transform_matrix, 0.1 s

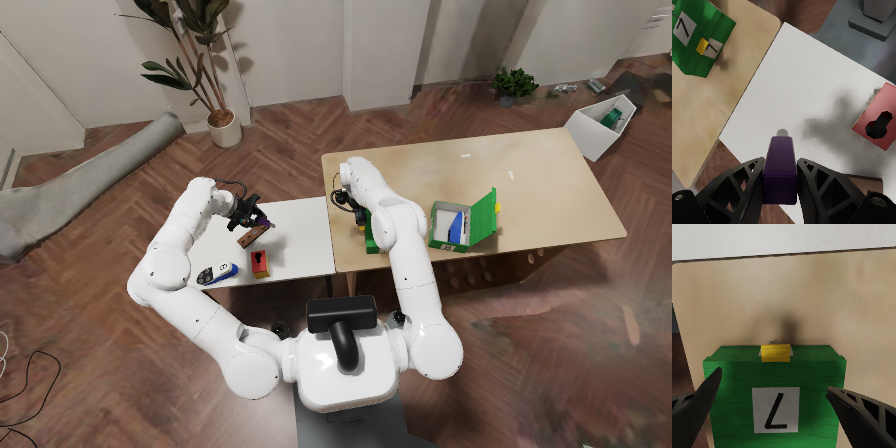R 535 -110 154, 0 -10 -100, 100 -4 0, 78. L 501 240 234, 13 -43 -89, -56 72 -42, 20. Camera -127 11 1316, 48 -2 -88, -8 -100 -2
right matrix: 0.037 0.999 -0.005 0.535 0.994 -0.038 -0.098 -0.110 -0.099 -0.001 -0.995 0.154; gripper: 0.078
left matrix: -0.821 -0.556 0.129 0.501 -0.552 0.716 -0.428 0.240 0.146 -0.423 -0.894 0.234; gripper: 0.020

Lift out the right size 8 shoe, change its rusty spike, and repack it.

right matrix: 0.171 0.985 0.025 0.530 0.978 -0.166 -0.126 -0.138 -0.120 0.046 -0.992 0.151; gripper: 0.079
left gripper: 0.000
